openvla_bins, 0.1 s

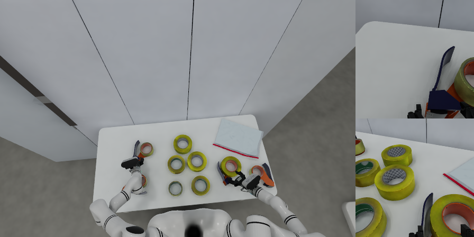R 344 357 1250, -43 -18 89, 82 -48 30, 59. L -283 287 1370, -21 -20 96, 94 -32 14, 61. Camera 1397, -2 -45 -90

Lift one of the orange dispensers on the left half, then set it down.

122 108 125 129 127 150 243 128 128 127 128 128 128 238
